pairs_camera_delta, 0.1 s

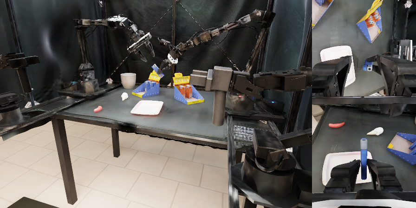R 20 -179 1009, -73 55 41, 26 -34 90, 12. L -38 -263 1038, 59 70 40, 80 -44 -41, 46. Camera 350, 0 -95 -32

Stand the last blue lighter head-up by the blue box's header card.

R: position x=-4 y=-21 z=+8 rotation rx=-0.2 ry=+1.7 rz=+4.2 grip=-12 | L: position x=+2 y=-3 z=-16 rotation rx=-0.7 ry=+0.5 rz=-1.3 grip=+1
